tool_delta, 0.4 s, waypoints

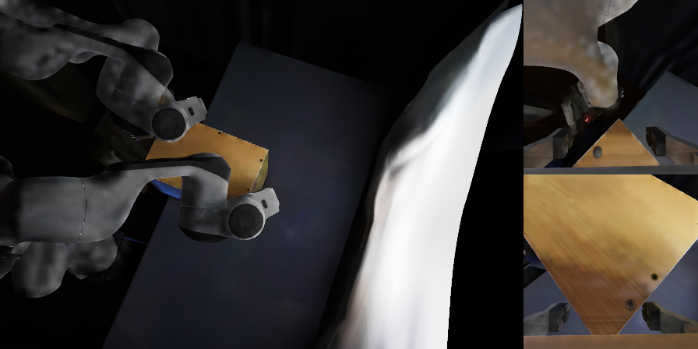R -66 1055 180, -11 96 24, 91 0 42, 78. L -262 1041 434, -22 88 41, 90 2 43, 78. Camera 1301, 0 97 25, 100 0 0

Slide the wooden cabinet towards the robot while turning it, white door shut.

R449472425501499501500 L538502446496500500499
